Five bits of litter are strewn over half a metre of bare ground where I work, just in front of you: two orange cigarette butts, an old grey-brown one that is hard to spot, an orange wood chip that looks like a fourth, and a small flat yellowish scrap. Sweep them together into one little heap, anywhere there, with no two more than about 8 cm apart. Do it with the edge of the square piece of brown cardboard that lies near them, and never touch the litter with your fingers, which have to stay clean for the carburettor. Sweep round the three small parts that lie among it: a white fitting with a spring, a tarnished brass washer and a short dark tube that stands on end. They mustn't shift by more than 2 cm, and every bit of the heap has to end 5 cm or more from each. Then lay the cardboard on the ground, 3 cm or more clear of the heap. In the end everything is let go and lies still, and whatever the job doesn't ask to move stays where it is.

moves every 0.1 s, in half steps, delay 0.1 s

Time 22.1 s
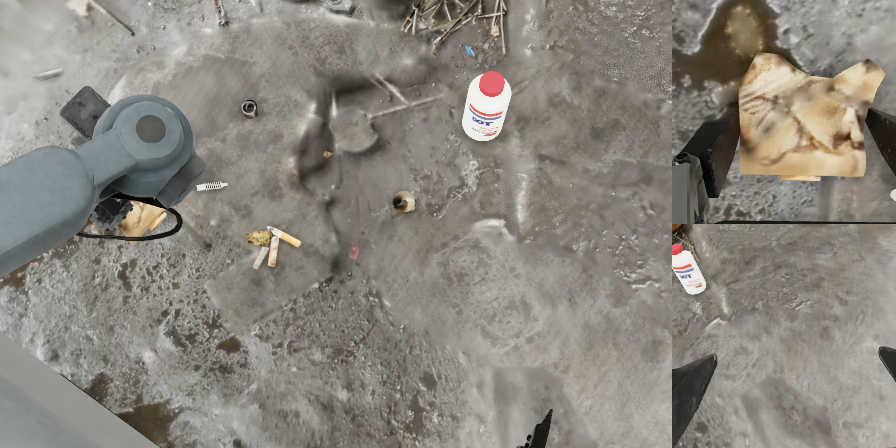C575 R563720261536558573589501455101e486637141 L437778334474596512561507579076e387681273

L532502466499464498490
L537502465498464497490e529504499
L549502469498466494490e532504504
L557502470499470496490
L545502474498482497490
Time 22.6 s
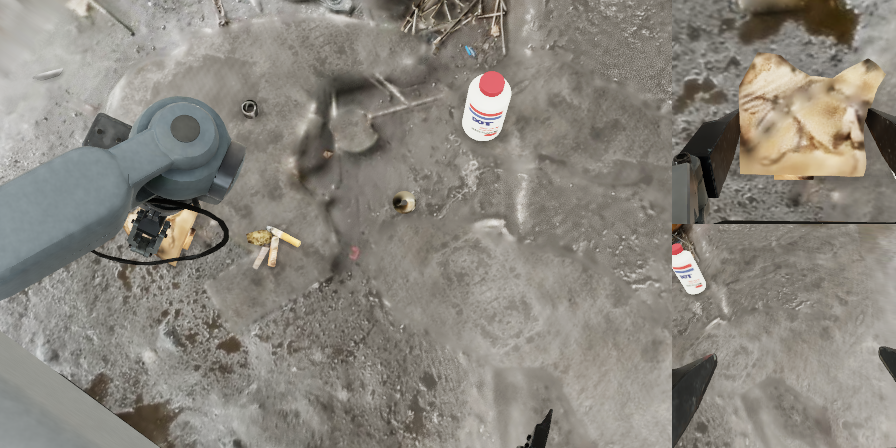C575 R563720261536558573589501455101e486637141 L447778326474597503534506594076e395682273

L544502482498490497490
L549502483498492497490
L544500486
L529500492499502498490
L525502495
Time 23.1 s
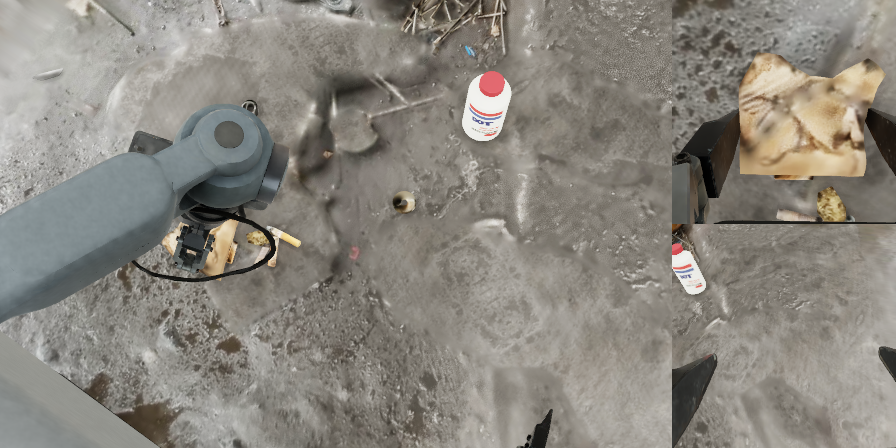C575 R563720261536558573589501455101e486637141 L458778321477597499527507596076e402683272

L492482506497502485490
L454460517493502473490
L450470523499498484490
L485486513501498494490
L507496500
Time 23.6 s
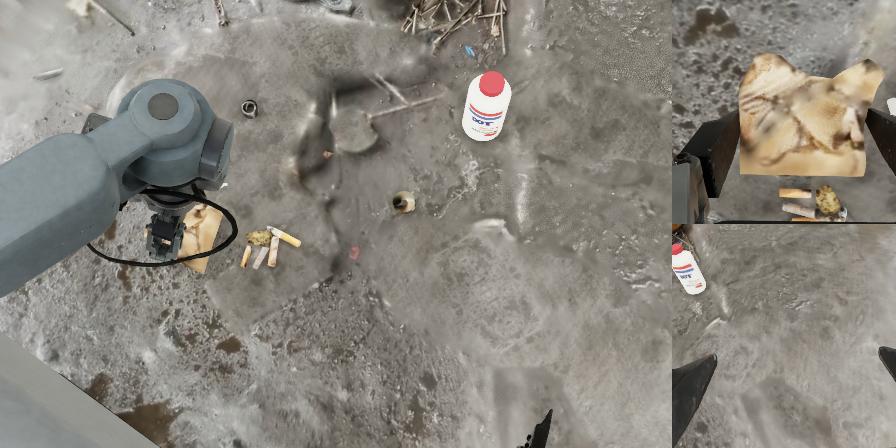C575 R563720261536558573589501455101e486637141 L454774323489599496529508595076e392682271

hold
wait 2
L482504495501488502490
L465506488501478504490
L471506486499484503490
L480508489499486503490
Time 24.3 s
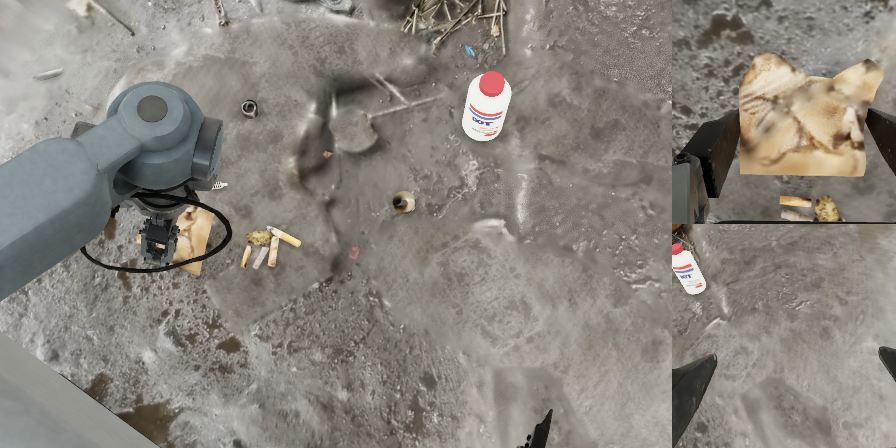C575 R563720261536558573589501455101e486637141 L451775321488599495521508598076e391682268

L483512493501484502490e493498493
L479514490499486503490e492498491
L479514490499490503490
L485510493499492503490
L493512493
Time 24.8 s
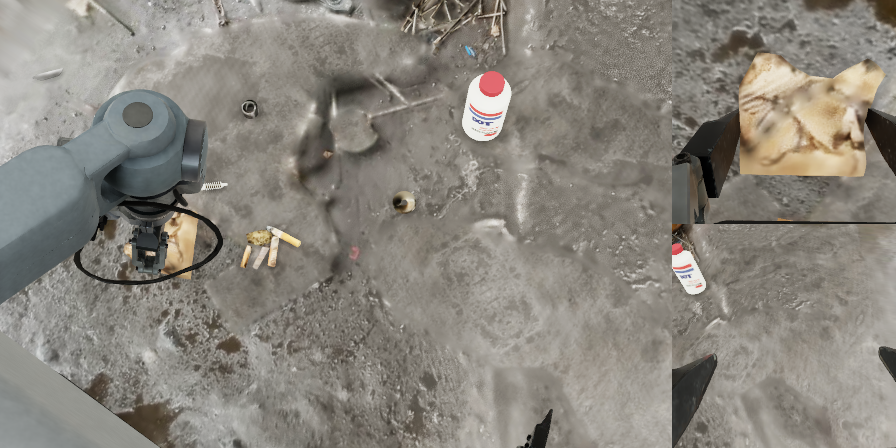C575 R563720261536558573589501455101e486637141 L447777320487599494509508599076e390681266

L498514497
L499516498
L500516500
L500510500
hold
